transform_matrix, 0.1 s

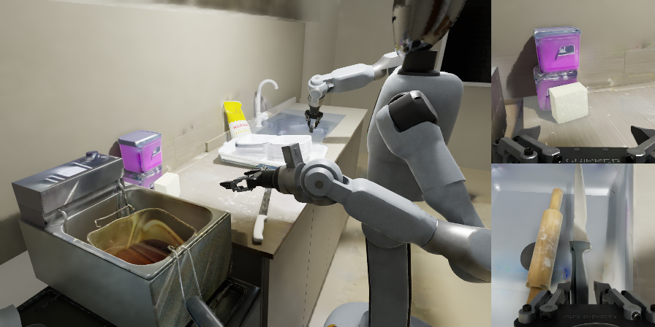R 439 -601 207, 15 -52 -84, -99 -13 -10, 27. L 423 345 292, 93 -24 -27, -25 -97 -3, 102. Camera 10 1097 685, 41 -83 -37, -90 -44 0
right matrix: 0.060 -0.986 0.154 0.439 -0.842 -0.133 -0.522 -0.601 0.536 -0.099 -0.839 0.207; gripper: 0.027
left matrix: 0.257 -0.253 0.933 0.423 -0.093 -0.967 -0.237 0.345 0.962 -0.026 -0.272 0.292; gripper: 0.102

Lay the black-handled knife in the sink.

right matrix: 0.027 -0.993 0.119 0.438 -0.841 -0.086 -0.534 -0.620 0.540 -0.085 -0.837 0.197; gripper: 0.000
